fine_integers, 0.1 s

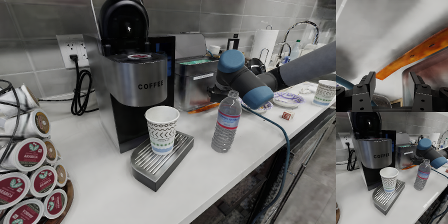R 771 29 48, 43 -53 -73, 78 63 0, 42. Camera 333 630 357, 72 -50 -48, -56 -83 1
77052,2938,4779,10510,21964,-4092,4184

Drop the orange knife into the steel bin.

78607,2103,3248,10272,21512,-4366,4223
